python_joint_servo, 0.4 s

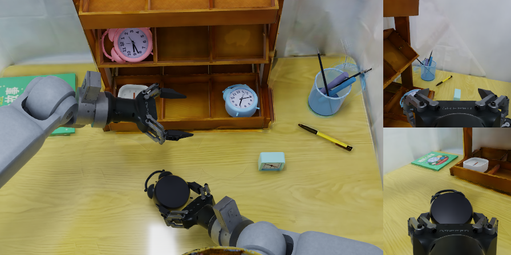R joints -40 48 -50 115 56 -16 30, 381 65 71, 58 61 -54, 66 -74 -12, 86. L joints 13 -37 41 -85 -60 8 51, 503 19 237, 8 -94 -33, -98 -13 13, 101. Camera -1 20 1167, 45 0 -89, -1 -100 0
right.servo_j([-0.692, 0.838, -0.879, 2.012, 0.975, -0.273, 0.523])
right.gripper.move(0.086)
left.servo_j([0.226, -0.637, 0.710, -1.483, -1.044, 0.137, 0.891])
left.gripper.move(0.101)

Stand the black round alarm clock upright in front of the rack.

right.servo_j([-0.673, 0.749, -0.823, 1.915, 1.007, 0.000, 0.174])
right.gripper.move(0.045)
left.servo_j([0.219, -0.624, 0.705, -1.490, -1.050, 0.145, 0.902])
left.gripper.move(0.102)
